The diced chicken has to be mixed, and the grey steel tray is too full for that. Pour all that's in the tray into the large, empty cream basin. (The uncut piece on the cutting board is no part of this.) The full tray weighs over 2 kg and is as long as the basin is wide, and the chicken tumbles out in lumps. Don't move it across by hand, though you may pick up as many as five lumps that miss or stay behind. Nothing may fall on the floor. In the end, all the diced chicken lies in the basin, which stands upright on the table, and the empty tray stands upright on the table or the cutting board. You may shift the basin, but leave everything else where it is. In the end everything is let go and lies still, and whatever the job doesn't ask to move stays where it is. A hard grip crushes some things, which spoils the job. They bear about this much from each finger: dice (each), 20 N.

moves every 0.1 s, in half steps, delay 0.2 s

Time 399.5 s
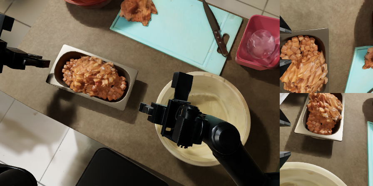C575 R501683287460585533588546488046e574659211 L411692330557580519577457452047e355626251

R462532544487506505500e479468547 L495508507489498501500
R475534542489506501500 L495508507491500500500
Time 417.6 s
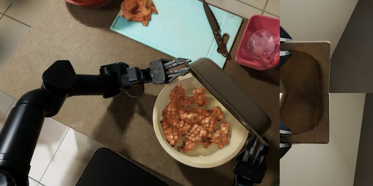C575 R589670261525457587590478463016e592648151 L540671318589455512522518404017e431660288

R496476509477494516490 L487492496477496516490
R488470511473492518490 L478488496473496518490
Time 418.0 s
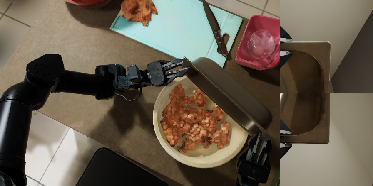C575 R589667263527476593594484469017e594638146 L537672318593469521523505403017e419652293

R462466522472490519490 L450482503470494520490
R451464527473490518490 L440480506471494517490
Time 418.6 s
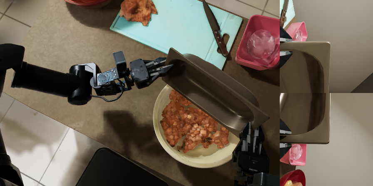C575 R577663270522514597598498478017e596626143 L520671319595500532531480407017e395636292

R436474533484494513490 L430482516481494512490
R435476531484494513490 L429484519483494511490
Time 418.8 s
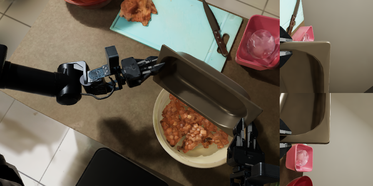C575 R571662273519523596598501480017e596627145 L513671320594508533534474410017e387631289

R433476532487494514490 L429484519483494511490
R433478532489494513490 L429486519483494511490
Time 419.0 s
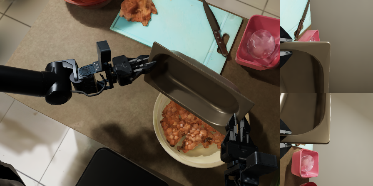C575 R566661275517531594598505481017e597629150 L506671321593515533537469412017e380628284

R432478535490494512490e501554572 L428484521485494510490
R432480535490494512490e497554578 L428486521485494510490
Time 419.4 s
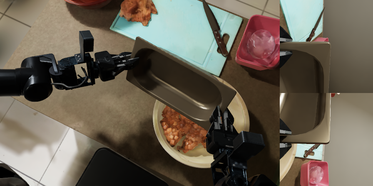C575 R553661281511543589598511483017e598638163 L492671324590528533542461418017e369624275

R431488533489494513490 L429492519487494509490
R431492533489494513490 L428492521486496512490
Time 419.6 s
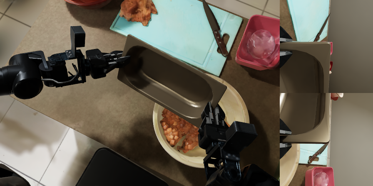C575 R547661283508549587597515483016e597642171 L485671325588533533545458421017e365623270

R431494533489494513490 L428494521486496512490
R431496531489494513490e470528583 L428496521487494509490
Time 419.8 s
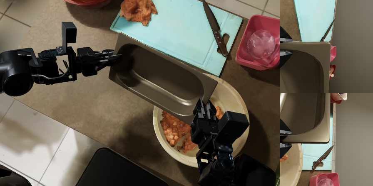C575 R541662286504554584597518484016e596645179 L477671326586539531548456424017e362622265

R431500531487496514490e467526580 L429500519487494509490
R431502531487496514490 L429500519485494510490
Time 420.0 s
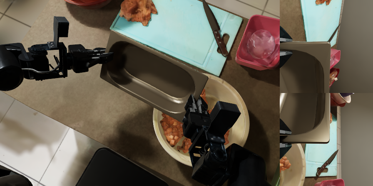C575 R535662289501559581597520484016e593647187 L470672328584544530550454427017e360622262

R431502531487496514490 L429500519485494510490
R430506529487496514490 L429504519485494510490
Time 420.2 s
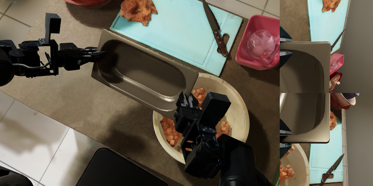C575 R529664292497563577596524484016e590649194 L463673329582550529553452430017e359621260

R431510528487496514490 L429506519485494510490
R431512528485494514490 L430508518483494511490
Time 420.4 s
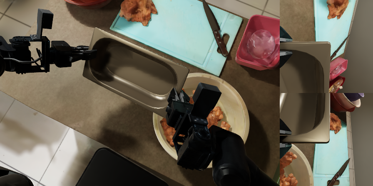C575 R522665294494568574595527483016e586651201 L456673331579555527556451434017e358621258

R431514528485494514490e468492557 L430512516483494511490
R434520529484496513490e468490552 L432514517483496511490
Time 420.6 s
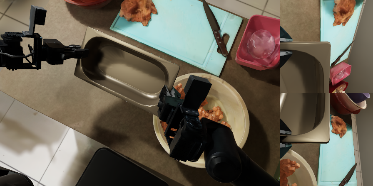C575 R516667297489572569594530483016e583651206 L449675332576560524560449438017e358621258

R436522528484496513490 L434518516483496511490
R439528527484496513490 L436522515482494514490
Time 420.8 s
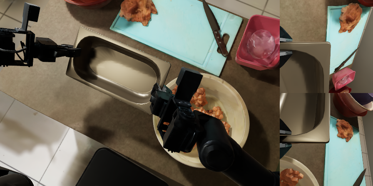C575 R510670299485575564593533482016e580651212 L442677333574564521562448442017e358621258

R440534524483496515490 L438526511482494514490
R444540522481496516490 L442532510482496514490
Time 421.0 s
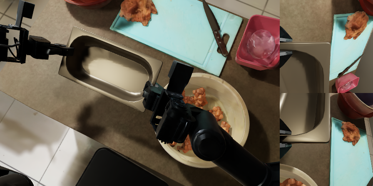C575 R504673302481578559591536481016e576651216 L435679334570569518566447446017e359620260

R446544521481496516490e470494533 L446536508480496515490
R454550519482496514490e473492530 L452542507480494515490
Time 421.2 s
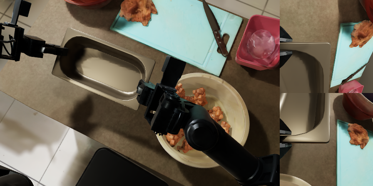C575 R499678304476581553590540480016e572652219 L429682335567573515569447451017e360620262

R460552518484496513490 L458544506481494512490
R464558514482496514490 L464552500481496512490
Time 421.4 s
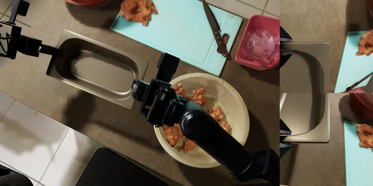C575 R494684306471583547588543479016e569652222 L424687336562578511573448456017e362620265

R470562511482496514490 L468556499481496512490
R477554507486498512490 L477550498485496510490
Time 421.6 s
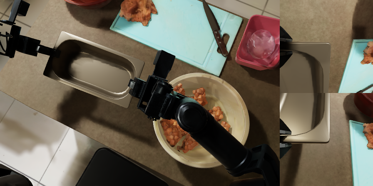C575 R491690307466584542586545477016e567652224 L421691336559580506575448460017e364620268

R483544506488498508490 L483542497487498509490
R488530504492498506490 L489530497492498506490
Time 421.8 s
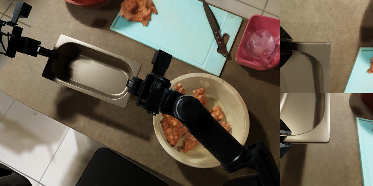C575 R489696308463585537585547476016e564653225 L419696336556583503578449464017e366620271

R490518503 L494520496496498505490
R492514502497500504490 L494516496495498503490
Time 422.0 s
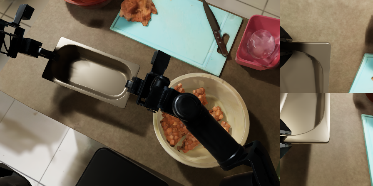C575 R488700309461586534584548475016e563653226 L418700336554584500579449466017e367620272

R492512502 L496516497
R494512501497500504490e501490506 L496516497
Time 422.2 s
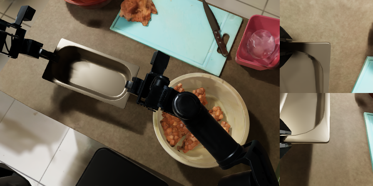C575 R488701309460586533583549474016e562654226 L417701336553585500580450466017e368621273

R493512504e501488506 L496516497496500502490
R497510504 L497514499
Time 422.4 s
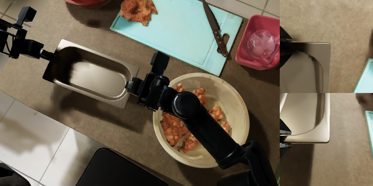C575 R488703308459586532583549474016e562653227 L417703336553585499580450467017e368621274

R497510504 L497516499
R495512503 L496518497
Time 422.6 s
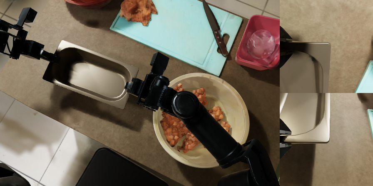C575 R488705309459586531583549474016e562653227 L417704336552585498580450467017e369621274

R494512501 L495518496
R494512501 L495518496
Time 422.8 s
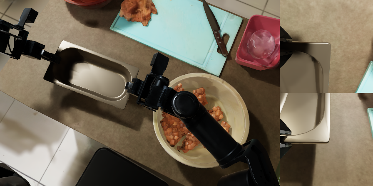C575 R488706309459586531583549474016e561653227 L417706336553585498580450467017e369621275

R495512503 L496520497
R495512503 L496518497
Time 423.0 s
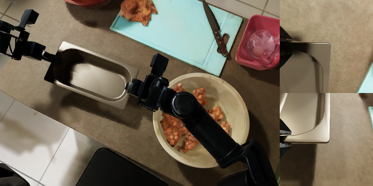C575 R488708309459586531583549474016e561653227 L417707336553585498580450467017e369622275

R495512503 L496518497
R495506503e501490506 L496512497
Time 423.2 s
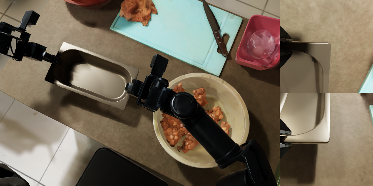C575 R488710309459586531583549474016e561654227 L417709336553585498580450467017e370622275

R494506501e501490506 L496512497
R497506504 L499514498
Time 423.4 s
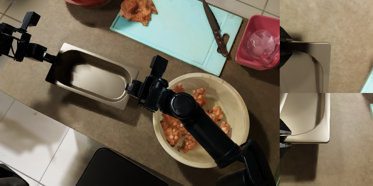C575 R487711308459586531583549473016e561654227 L416710336552585498580450467017e370622276

R497504504 L498512496
R496500502 L498506496
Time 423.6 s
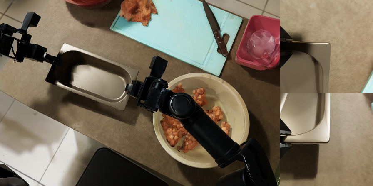C575 R487712309459586531583549474016e561653227 L417711336552585498580450467017e370622276

R496498502 L498504496
R496498502 L498504496
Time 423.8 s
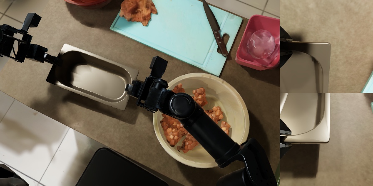C575 R487712309459586531583549474016e561653227 L417712336553585499580450467017e370623276

R496498500 L498504496
R496498500 L498502496
R496498502 L498502496
L498502496
L498502496
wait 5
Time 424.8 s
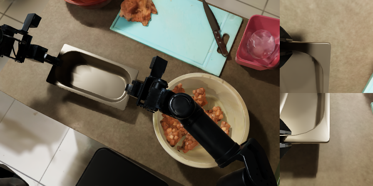C575 R487712309459586532583549474016e561653227 L416712336552585498580450468017e370623276

R498500501500500500520 L500500500500500500520
R498500501500500500520 L500500500500500500520
R498500501500500500517 L501498502500500500517
R504502500500500500505 L500498504500498500505
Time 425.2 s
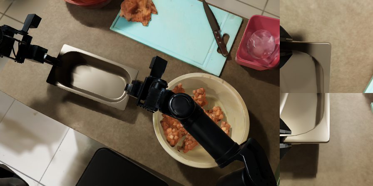C575 R486712309458585532583550474030e560653227 L417712335552585498580450468031e370623276

R504502500 L500498504
R504502500 L497498504
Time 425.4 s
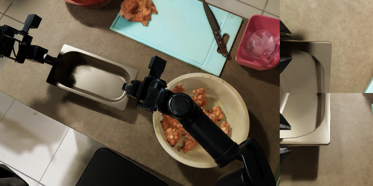C575 R486712309458585532583550474035e560653228 L417712335552585497580450468035e370623276

R504502500
R511486495499500498514 L490484503502500499514
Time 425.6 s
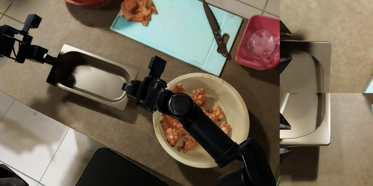C575 R486712309458585532583550474035e560653228 L417712335552585497580450468035e370623276

R517470489499500498514 L481468503502500499514
R520444483501500502517 L469450500501500502517
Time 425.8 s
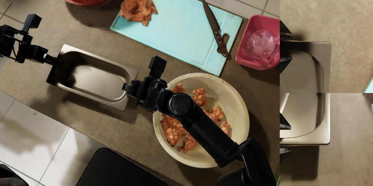C575 R487712308459586531583549474039e561653227 L416711335553585497580449468039e370622276

R525430478501500502510 L465436498501500502510
R525426478503500501512 L466428499503500501512
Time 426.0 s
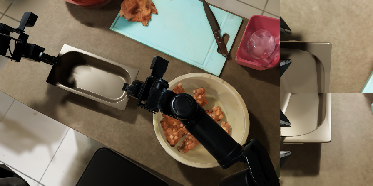C575 R489707306459586530583549474050e564652226 L413707335552585497580450468050e368622274

R519426479503500501508 L468430499502500499508
R511440483503500501508 L477444498502500499509
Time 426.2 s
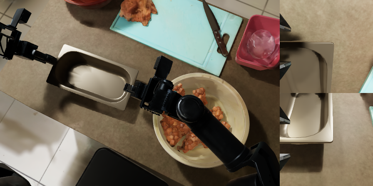C575 R492700304459586531583549474057e568650224 L409700334552586497581450468057e367620272

R509454486503500501505 L481456498503500501505
R505474493 L490478498
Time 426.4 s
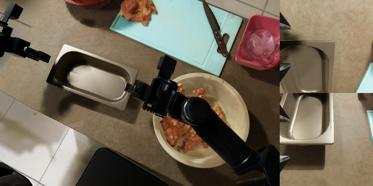C575 R493694302459586531583549474063e571649223 L407694334552585497580450469062e365620270

R502488499 L496492502
R498496501
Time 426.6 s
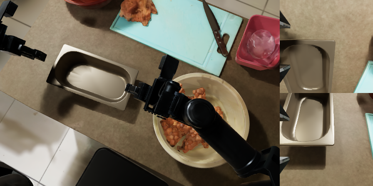C575 R494692301459585531583550474065e572648222 L406691334552585498580450468064e365619270

hold
hold
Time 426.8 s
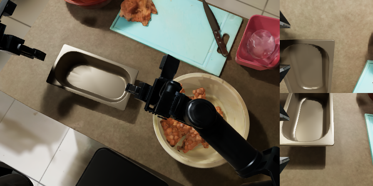C575 R494692301459585531583550474065e572648222 L406691334552585498580450468064e365619269

hold
hold
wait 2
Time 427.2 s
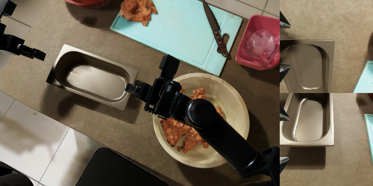C575 R493691301458585531583550474065e572648222 L406691334552585498581450468064e365619269

hold
hold
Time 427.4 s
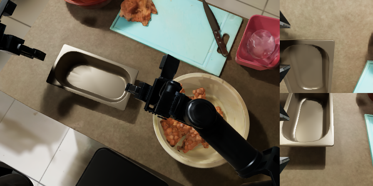C575 R493691301458585531583550474065e572648222 L406691334552585498581450468064e365619270

hold
hold
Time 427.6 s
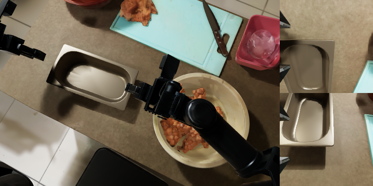C575 R493691301458585532583550474065e572648222 L406691334552585498581450468064e365619269

hold
hold
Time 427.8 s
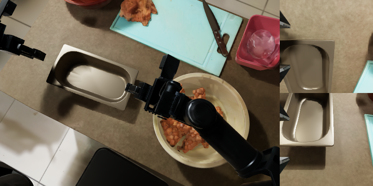C575 R493691301458585532583550474065e572648222 L406691334552585498581450468064e365619269

hold
hold
